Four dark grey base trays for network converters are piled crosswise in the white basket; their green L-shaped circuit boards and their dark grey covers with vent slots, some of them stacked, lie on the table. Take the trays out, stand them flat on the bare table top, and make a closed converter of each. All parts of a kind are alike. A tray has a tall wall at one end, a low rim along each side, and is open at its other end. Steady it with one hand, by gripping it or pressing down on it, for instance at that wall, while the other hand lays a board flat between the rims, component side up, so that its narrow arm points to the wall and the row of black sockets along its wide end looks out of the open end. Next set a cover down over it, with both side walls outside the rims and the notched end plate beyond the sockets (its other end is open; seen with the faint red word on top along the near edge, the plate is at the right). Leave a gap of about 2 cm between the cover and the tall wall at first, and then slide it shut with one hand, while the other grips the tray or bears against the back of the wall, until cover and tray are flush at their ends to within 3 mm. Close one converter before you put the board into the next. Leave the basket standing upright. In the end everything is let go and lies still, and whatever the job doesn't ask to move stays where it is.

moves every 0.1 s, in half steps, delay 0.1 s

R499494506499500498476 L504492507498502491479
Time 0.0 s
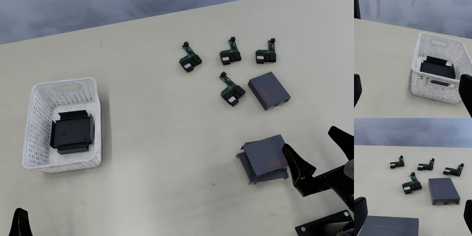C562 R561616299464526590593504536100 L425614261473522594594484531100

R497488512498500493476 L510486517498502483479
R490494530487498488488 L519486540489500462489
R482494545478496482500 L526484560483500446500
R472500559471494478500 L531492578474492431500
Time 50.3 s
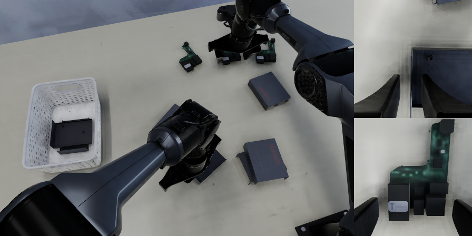C562 R540655380497598519599500516075 L508654291496600496574505567021

R500504500
hold
hold
hold
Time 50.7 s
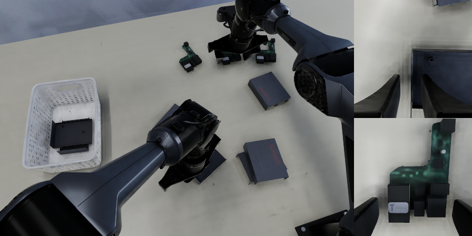C562 R539656380497598519599500516075 L508655291496600496574505567021

hold
hold
hold
L500480498502502499540
L500460498505504497540
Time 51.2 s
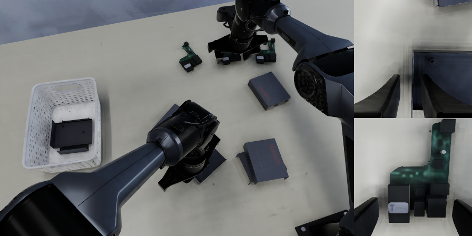C562 R539656380497598519599500516075 L507655291496600497574505567028

R500500500502498500470 L506454500518524492540
R500500500500498500470 L513452499533542486535
R500498500500500500483 L509462498550570484522
R500496498500500500490 L511468499565590482508
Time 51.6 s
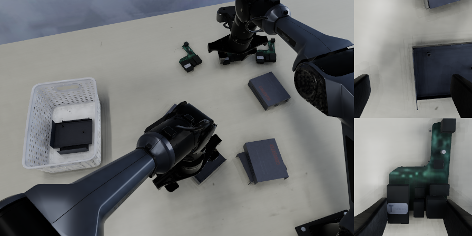C562 R539656380497598519599500516056 L506649291501600507583496556085

R503472497502498500491 L506470500574602484500
R504448493502494500491 L506470501578606487500
R516428471499480498490 L503470503583608490500
R529412452497464495490 L503470503586606493500
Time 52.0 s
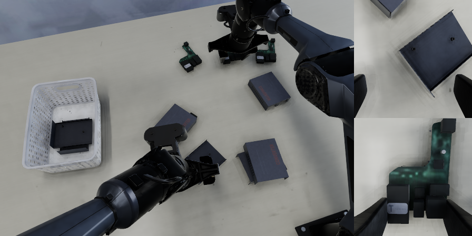C562 R539653379497598520598500517056 L504647290521591537597477499089

R531416419496432491490 L504488499585602497500
R528426398495404488490 L503502495582596501500
R514442375492382490490 L508504500568572499500
R498450363492370492490 L515504506553548495500
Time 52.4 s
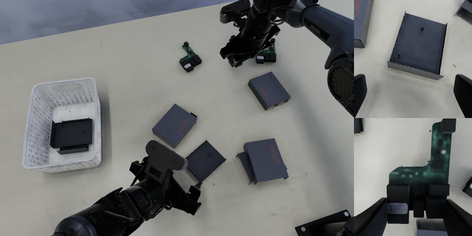C562 R543641365494599514584497554056 L503648289549571551578490439089

R489458359495368497490 L528502518531526492500
R483462359496366501490 L535502525518512492500
R472468359497366505490 L533504525508504494500
R466472359498366508490 L531504524505500495500
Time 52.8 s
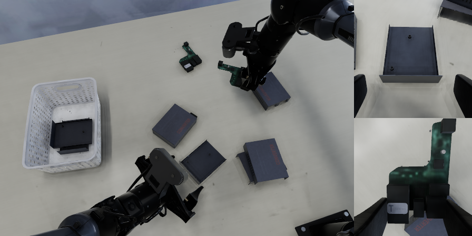C562 R543635343488599504528500596056 L506650291559561553567500426089

R458484359499368510490 L526502521503498495500
R452492359499370512490 L520502518
R439512375497394512490 L510502509502500499500
R431526391498418510490 L503504503
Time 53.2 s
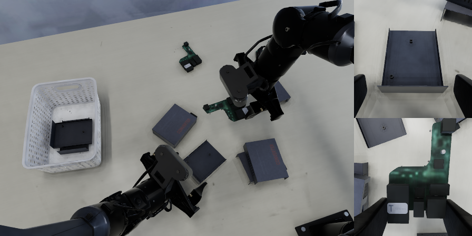C562 R537633321484598493457499590056 L508652293559560554567500426089

R442554421495454503490
R454576447494478500490 L503500503
R474570473496492499490
R489558487
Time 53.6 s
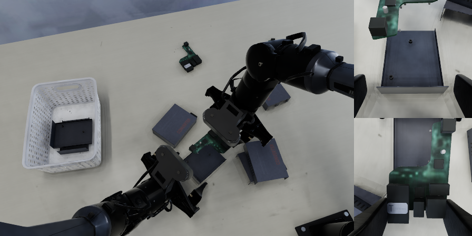C562 R529642308485598486434501575056 L508652293560560554566501425089

R497532495
R499514496498500501490
R500504494
R500502494
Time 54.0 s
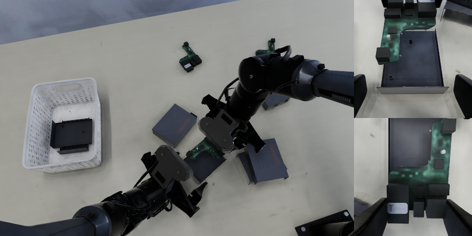C562 R528647308485598486434501575056 L508653293560560554567501426089

R501502494
R501502494
R501502494
R501502494
R501502496
R501502496
R501502496
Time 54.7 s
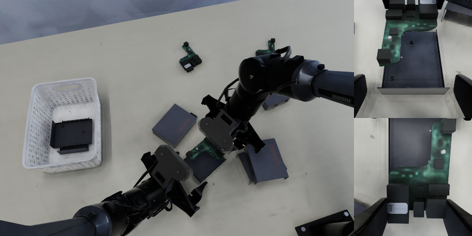C562 R527647308485598486434501575056 L508653293560559554567500426089

R501502496
R501500496
R501500496
R501502496
R501504496 L500500500498500500469
R500508498498496500490 L500498500498500500469
R498516500 L500500500498500500482
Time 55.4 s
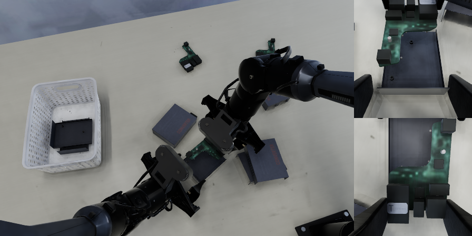C562 R527648307485598485434501575056 L508653293560559554567500426072

R496524499 L500500500500500502491
R495528497 L500500500500500502491
R493528494 L500500500500502502491
R494524492
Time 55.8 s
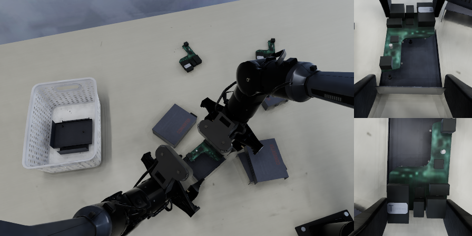C562 R527651308485598485433501574056 L508653293560559554567500426068

R494522492
R496518493
R496516493
R498512493
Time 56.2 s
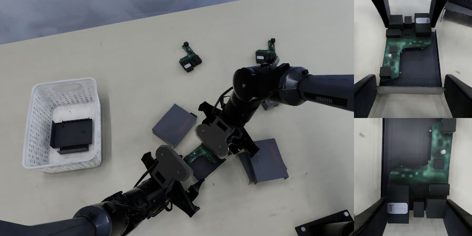C562 R526654307485598485433501574056 L508653293560559554567500425068

R498508493
R500506492
R501506490
R501506490
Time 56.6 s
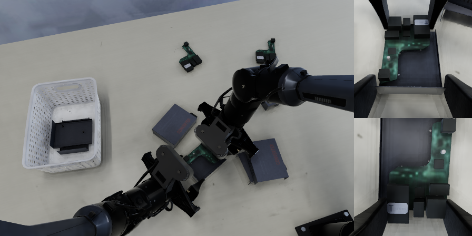C562 R526655307485598486433501574056 L508653293560560554567500425068

R501506490
R501506490
R501506490
R502506490
R502506492
R502506492
R502506492
R502506492
R502506492
R502506492
R502504492
R502504492
R502506492
R501506494
R501504494
R502492500
R504478507502498500490
R510480502500500498490
R517482496499504498490
R509486498502504500490
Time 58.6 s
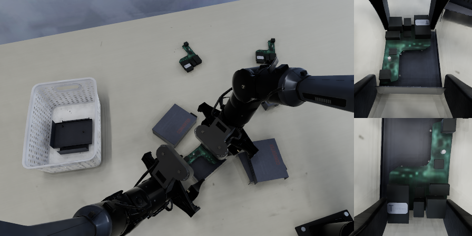C562 R526655307485598485433501574056 L508653293560560553567500425068

R498490500503506503490
R498502501502504500490
R497510503
R497510503
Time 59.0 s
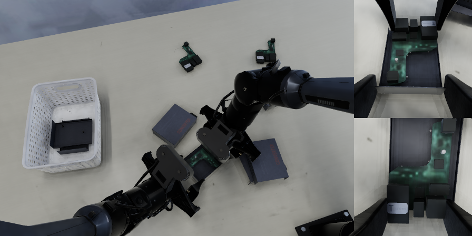C562 R527655305486598484434503575056 L508653293560560553566500425068

R497508503
R499506504
R501504502499504498490
R502504500
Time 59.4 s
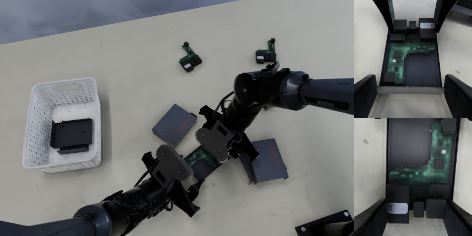C562 R526655305484598485434501575056 L508653293560560553566500425068

R501504502
R501504502
R501504504
R501504504
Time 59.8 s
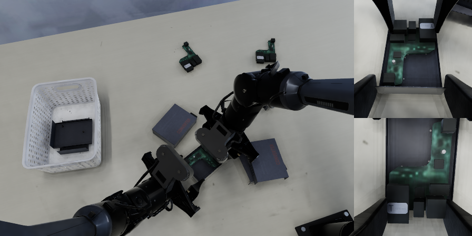C562 R526655305484598485435501576056 L508653293560560553566500425068

R501504504
R501504504
R501504504
R501504504
R501504504
R503504503
R503504503
R503504503
R503504503
R503502503
R503502503
R503504503
R503504503
R503502503500500500515
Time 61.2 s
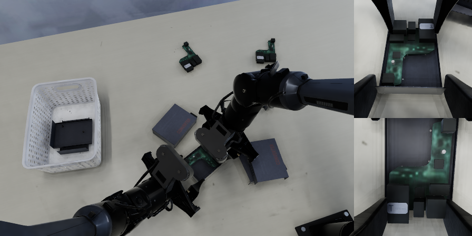C562 R526655305484598485435502576056 L508653293560560553566500425068

R503502503500500500515
R500488506502498500510 L500500500500500500516
R497472512506496501500 L500498500500500500516
R503456513506502501523 L499500498499498498511
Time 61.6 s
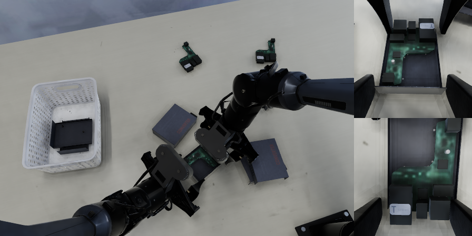C562 R526656305485598484435503576069 L508653293559560554567500425077

R506440516506508501523 L499500498
R516428510503532497512 L492492492499500496500
R523424506498554493500 L487484488501502494500
R540434498493582486500 L483484485501504494500
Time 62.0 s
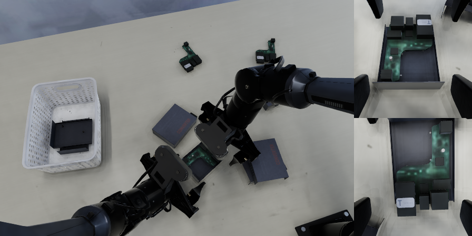C562 R527650305485598485442504582092 L507653292559561553567500425083

R550444492492598482500 L483488487501504494500
R554450491493610480500 L487492493501502494460
R556456490495614480500 L495492497501502494460
R558458490497616481500 L504498501500502498470
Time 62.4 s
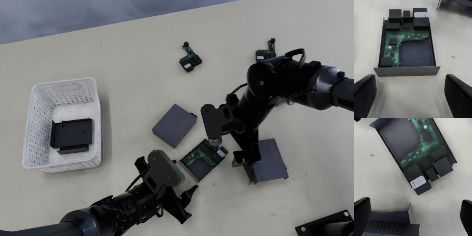C562 R532643303489599488493512599092 L504653290561561551565499424060

R558458492501618482500 L507506504498500500490
R560460493503618482500 L508506508
R562462493504620483500 L509504513498496500500
R562466491506618485500 L508502510
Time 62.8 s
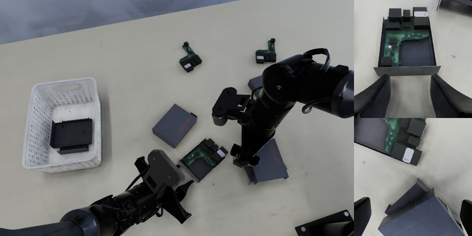C562 R539639301494599492555510583092 L505653290561561551565499424040

R564470492508618486500 L508502508
R557486496511604490500 L501504504500500498500
R549498500514588495500 L498506501
R534520503509556496500 L498504501
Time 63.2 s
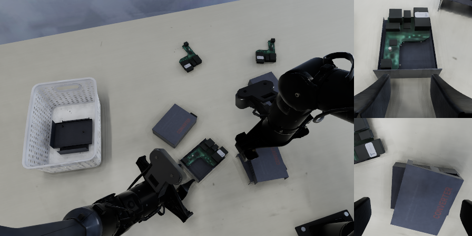C562 R547637299499600496594502535092 L505653290560561551565499424040

R523534506507532498500
R513524512506514500500
R509512513506506500500
R502500509506504501500
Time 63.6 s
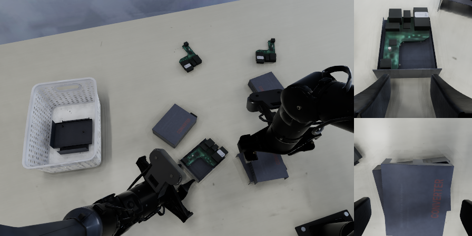C562 R550642298501600497599499517092 L505653290561561551565498424040

R499496506
R499494504
R499494506
R500494506
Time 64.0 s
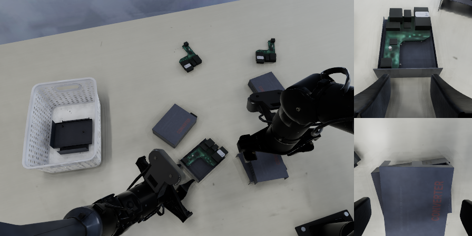C562 R550643298501600498599499515092 L505654291561561551565498424040

R500492506
R502492507
R502492507
R502492507
R502492507
R502492507
R500492506
R501494504
R501494504
R501494504
R499494504
R499494504
R501494504
R501494504
R501494504
R499494504
R499494504
R499496504
R500496502
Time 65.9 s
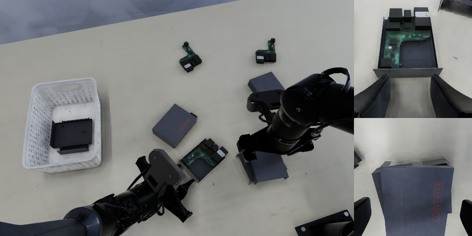C562 R550643299501600499599499515092 L505654291561561551565498424040

R500496502
R500496502
R502502507
R504506509
R500518506502498500500
R501532504
R501536502
R502534500
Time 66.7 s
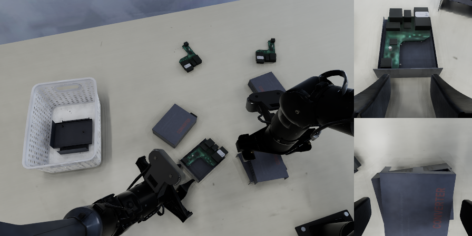C562 R549645300500600500599500515092 L505654291561561551565498424040

R500524500
R500518500
R500510498498498500469
R500506498498498500469
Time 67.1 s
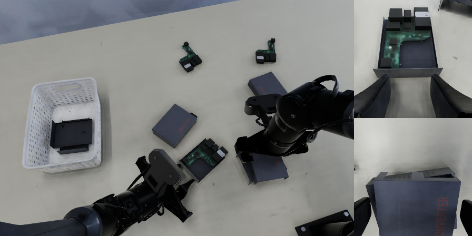C562 R549648300500600501599500515086 L505654291561561551565498424040

R500506498498496500482
R500506498498498500489
R498486501500500500489
R495466503501502502489
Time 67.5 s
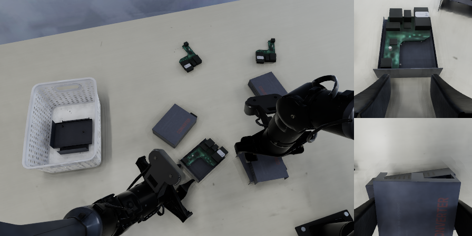C562 R549648300500600501599500516074 L505654291561561551565498424040

R486446507507516504490
R475432510511528505490
R451438514515556514490
R431448517517574521490
